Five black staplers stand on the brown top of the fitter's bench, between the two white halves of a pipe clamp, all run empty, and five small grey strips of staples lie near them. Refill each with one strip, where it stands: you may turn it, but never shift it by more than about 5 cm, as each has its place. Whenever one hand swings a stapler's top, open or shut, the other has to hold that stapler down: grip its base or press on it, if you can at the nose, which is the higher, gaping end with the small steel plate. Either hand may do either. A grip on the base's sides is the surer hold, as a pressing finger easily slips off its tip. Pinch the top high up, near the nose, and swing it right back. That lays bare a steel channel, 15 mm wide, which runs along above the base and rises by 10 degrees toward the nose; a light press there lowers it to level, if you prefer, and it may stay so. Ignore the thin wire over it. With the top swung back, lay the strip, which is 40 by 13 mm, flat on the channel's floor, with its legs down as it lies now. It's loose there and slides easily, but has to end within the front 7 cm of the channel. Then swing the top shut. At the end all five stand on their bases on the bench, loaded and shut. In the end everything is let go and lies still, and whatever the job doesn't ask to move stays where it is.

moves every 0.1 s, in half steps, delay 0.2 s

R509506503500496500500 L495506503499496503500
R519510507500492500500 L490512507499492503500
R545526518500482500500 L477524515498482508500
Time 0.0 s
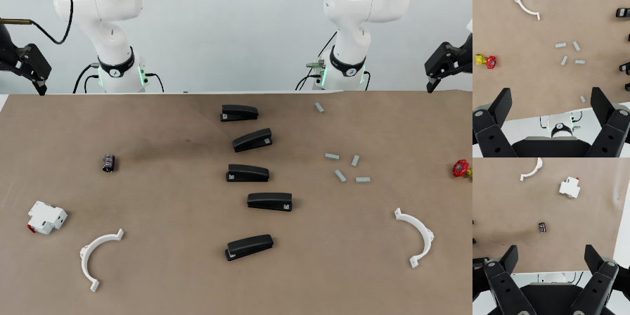C555 R398628370501600504400500502087e396582483 L603630374496600506401495512088e600584487

R571540528498470501500 L463536524496474512500
R599558542497458502500 L444554539495460518500
R618568556496448501500 L430566558495450522500
R625574567494444502493 L417578574496440527493
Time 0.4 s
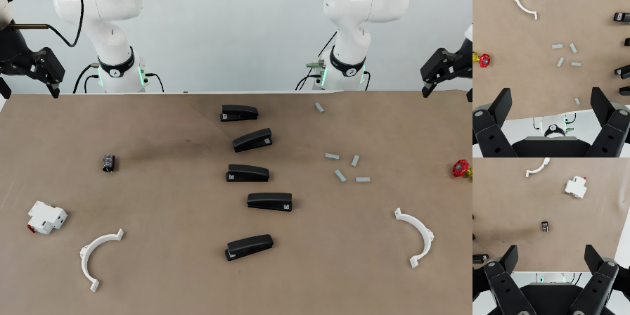C555 R407633371500600505400501492087e397582485 L600634375492599506400491502088e600584489

R624574572494442502493 L409588584498436530493
R622576573495440503491 L406594590499432532491
R618576571495440503500 L405596593503430534500
R619576568493440504500 L407596592506430534494
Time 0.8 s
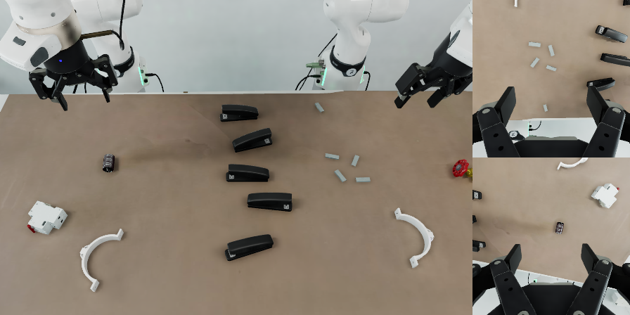C555 R428644379500600505406501465080e399581490 L588646382477597502406478473080e600582500

R616576565493440504500 L409596591509430535500
R615576563493440504500 L409594588511432536494
R614574561495440503500 L410594585511432536500
R614574557496440505493 L412592584514432536495
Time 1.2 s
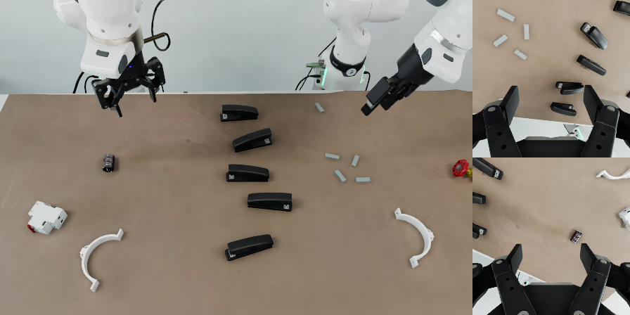C555 R447655387498600504418501443078e400581493 L576659391462592498423467446074e599582511

R616574553496440505493 L412590584517434537500
R620578548496438505491 L413588583522436538494
R624580543496438505500 L414588580525438538500
R627582541498438504500 L416588579528440539494
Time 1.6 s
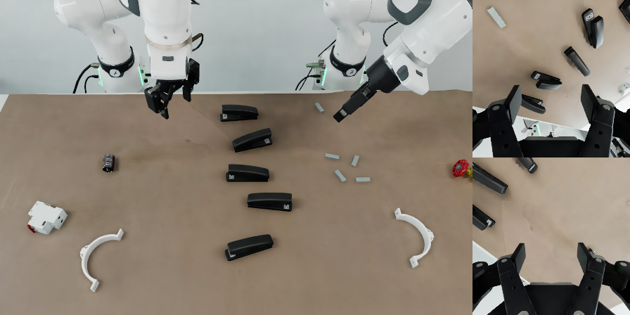C555 R469667398496600502441499419071e404581493 L560676402445583491455461419069e598583520

R627582541499440506500 L416588576530440538500
R629582540499440506495 L419584574532444539495
R632578538499440506495 L423582572532448539500
R637574534501440504494 L434582560533454536500
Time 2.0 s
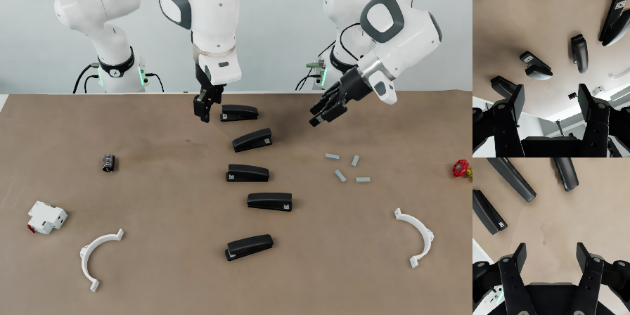C555 R488680407493600501467498406069e410583488 L546690412431571485488469406063e599583522

R640572531502440503500 L442586547531460532500
R632572526502444503500 L457590526529466529500
R623574520502446503500 L469594511528472525500
R601574513501452502500 L475590498523478521500
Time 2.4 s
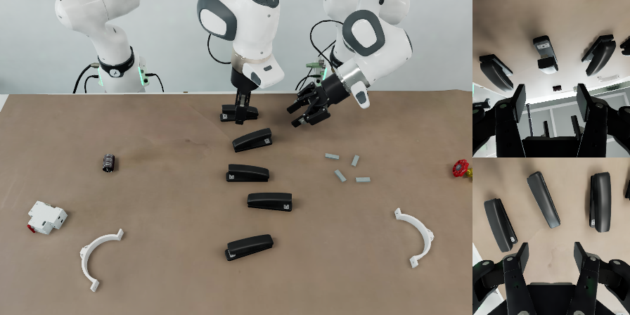C555 R507691415491600499495499400062e419587480 L536701421422559479515486402060e599582517

R585572506501458502500 L473582489519484518500
R564564499501466502495 L468564480512490514500
R547554495500472500495 L465548473507494510500
R535538491500478500495 L468532473503496508500
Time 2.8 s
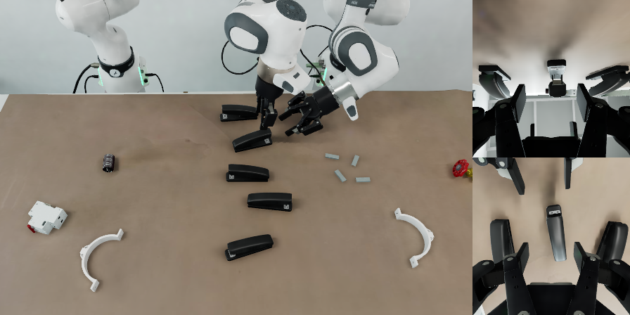C555 R519703419489599499516501401062e428592473 L534714423419555478525499403060e596582503

R527526490499482498500 L470520476499498506500
R520512490497486499500 L477508484
R515502490497490499500 L482500488
R512498492497492499500 L486496490
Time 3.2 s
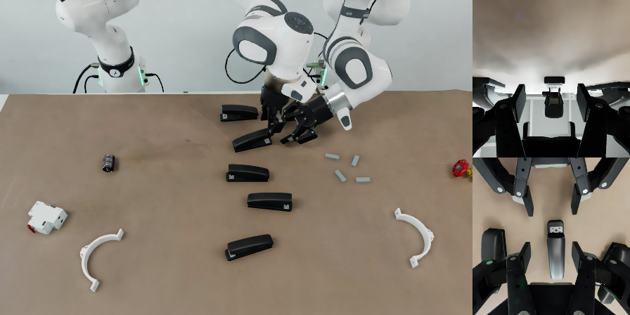C555 R522709419489599499523502403058e431595470 L531719421419554479526501403060e594583494

R512496492497494499500 L487494492
R510496493497494499500 L487494492
R509498492497494499500 L488496493
R508498495 L494498494
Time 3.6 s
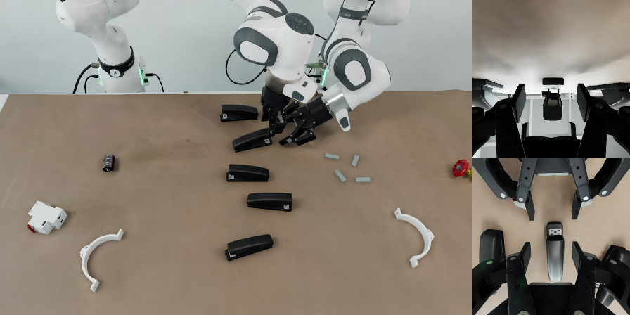C555 R523709419489599498525501403058e432596470 L530719420418553478526500404060e593583492

R507500496 L498500497
R505502497
hold
hold
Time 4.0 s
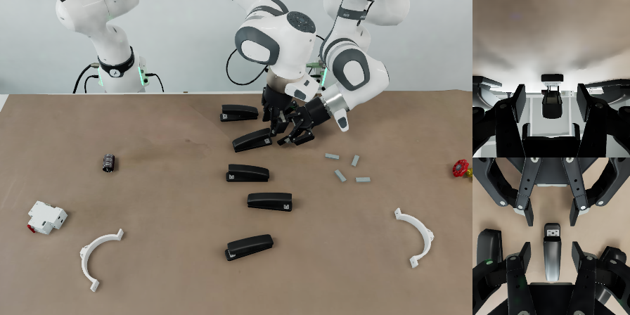C555 R524708419489599497527500404058e432596469 L529719420418553478526500403060e593583492

hold
hold
hold
hold
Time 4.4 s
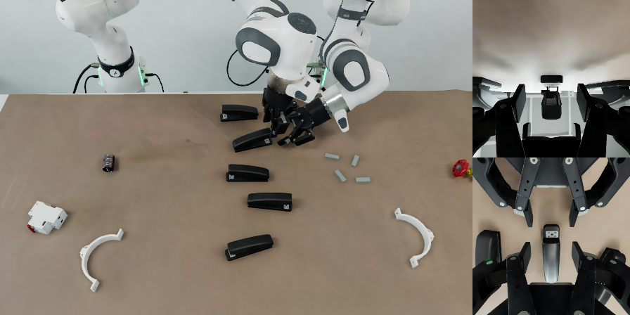C555 R524709418489599497527500404058e433596469 L529719419418552477526500404060e593583492

hold
R497502499 L494500499
R497506499 L489502498
R497508499 L485502495
R497512499 L482504495
R497516499 L482506495
R497516499 L482508495
R497516499 L482510495501500497494
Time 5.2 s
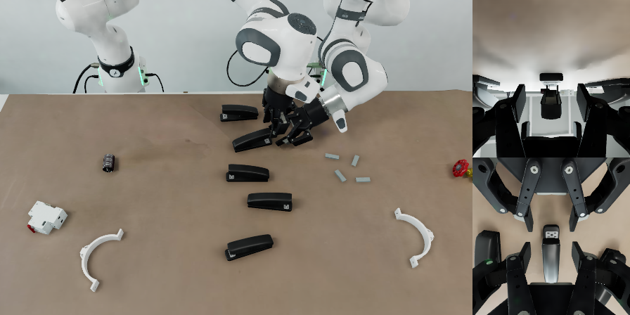C555 R524710418489599497527500404058e433597469 L527718419417552477526500404060e593584491

R496516501 L482512495501500497494
R496514501 L483512497502500496495
R496514501500502500491 L486512497502500496495
R494512499500502500491 L486514497502500496495
